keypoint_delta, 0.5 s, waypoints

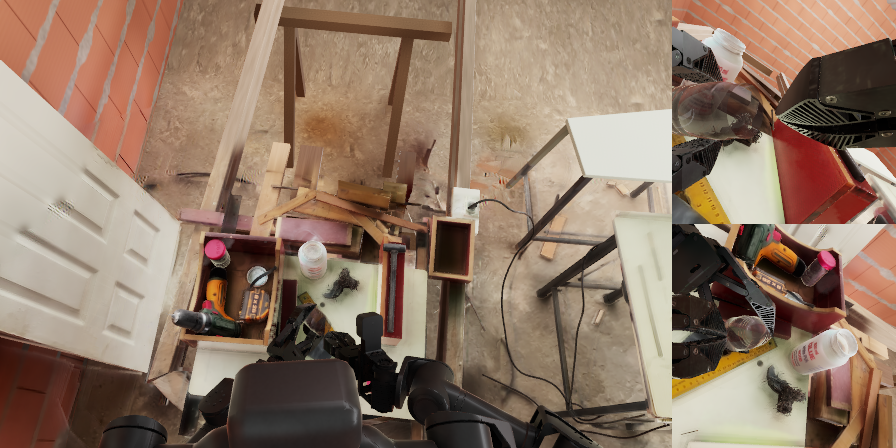R 8 1191 211, -41 75 52, 91 34 23, 1. L -25 1255 284, 53 25 81, 42 75 -51, 49. Camera 1348, 2 92 39, 100 -2 0

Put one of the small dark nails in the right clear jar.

R501501507495494502486492502 L500499500492486509508516491
